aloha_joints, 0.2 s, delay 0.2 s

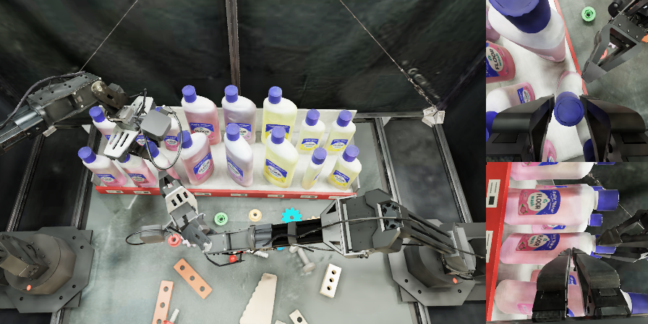R joints -2 46 -18 -105 53 31, 190 179 140, 79 61 -13, 9 8 99, 0. L joints 48 -6 15 -18 74 77, 232 195 185, -13 -31 -94, -93 36 1, 28. Camera -140 -20 875, 44 1 -90, -1 -100 -2
[0.845, -0.097, 0.264, -0.313, 1.300, 1.340, 0.52, -0.028, 0.803, -0.311, -1.828, 0.928, 0.535, 0.00]

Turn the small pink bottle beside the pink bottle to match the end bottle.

[0.811, -0.156, 0.330, -0.281, 1.212, 1.078, 0.00, -0.056, 0.786, -0.275, -1.841, 0.938, 0.570, 0.00]
